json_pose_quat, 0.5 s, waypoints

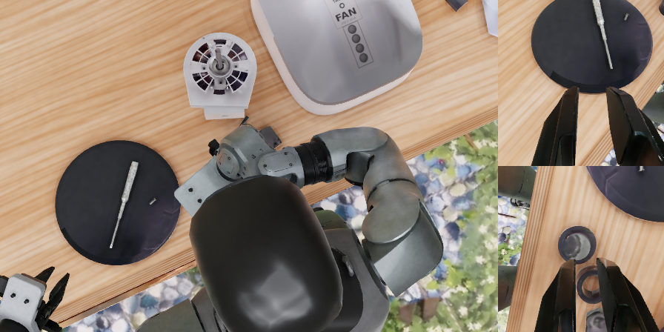R 179 28 100, -10 32 -94, 96 27 -1, 14. L 144 306 119, 51 -57 -64, -73 -68 1, 20. Camera 52 26 1088, 14 -6 -99, -38 -92 0
{"right": {"position": [0.179, 0.028, 0.100], "rotation": [0.139, -0.594, -0.786, -0.100], "gripper": 0.014}, "left": {"position": [0.144, 0.306, 0.119], "rotation": [0.175, 0.832, -0.361, 0.384], "gripper": 0.020}}

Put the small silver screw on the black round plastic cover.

{"done": true}
